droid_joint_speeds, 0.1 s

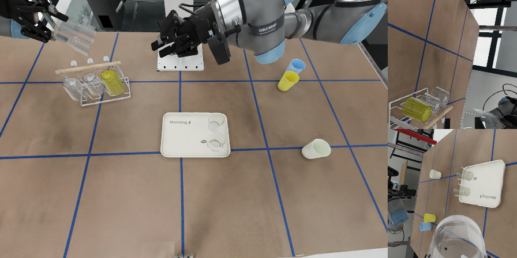R joints 60 -96 116 0 143 102, 336 -327 381, 8 85 -52, 10 -52 -85, 66. L joints -39 -131 -99 -152 -123 -114, 425 -54 389, 5 -88 -46, 21 -45 87, 32. Camera 807 4 704, -41 7 -91, 6 100 5

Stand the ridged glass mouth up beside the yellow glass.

[-0.10, 0.47, -0.44, 0.81, -0.40, 0.75, 0.70, 0.09, -0.25, 0.27, -0.64, 0.19, 0.00, 0.64]
